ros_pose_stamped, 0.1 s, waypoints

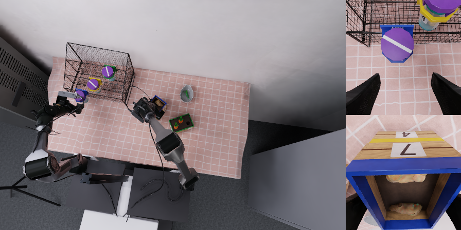R 363 -56 81, 32 -17 -93, 50 86 1, 99. L 294 361 165, 49 -3 -87, -6 -100 0, 75. Camera -6 -209 1212, 29 4 -96, 14 -99 1
right_pose: {position: {x: 0.3628, y: -0.0563, z: 0.0808}, orientation: {x: 0.257, y: 0.949, z: -0.041, w: 0.179}}
right_gripper: {position: 0.0991}
left_pose: {position: {x: 0.2943, y: 0.3608, z: 0.1646}, orientation: {x: 0.966, y: -0.030, z: 0.256, w: 0.009}}
left_gripper: {position: 0.0751}

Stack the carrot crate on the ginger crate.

right_pose: {position: {x: 0.3529, y: -0.0531, z: 0.1176}, orientation: {x: 0.256, y: 0.949, z: -0.040, w: 0.180}}
right_gripper: {position: 0.0994}
left_pose: {position: {x: 0.2931, y: 0.3257, z: 0.1779}, orientation: {x: 0.967, y: -0.028, z: 0.254, w: 0.009}}
left_gripper: {position: 0.0998}
